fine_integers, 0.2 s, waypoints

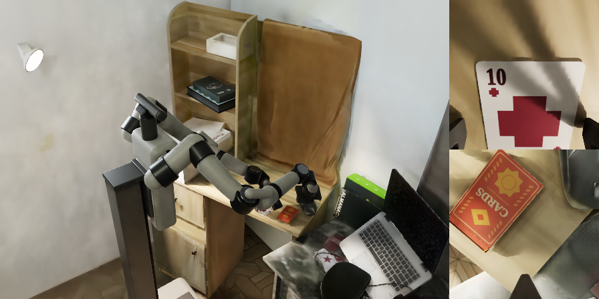R 505 -327 119, 8 32 -94, 87 -49 -10, 0. L 434 -155 14, 1 8 -100, -100 8 -1, 74. Camera -560 -1251 1335, 48 67 -56, 82 -58 0
50497,-32654,11874,-24933,-14340,-3382,0,43403,-15542,1357,-20881,22647,730,7351

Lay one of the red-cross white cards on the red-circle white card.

50504,-32659,11879,-24938,-14330,-3385,0,43396,-15494,1174,-20895,22677,725,7272
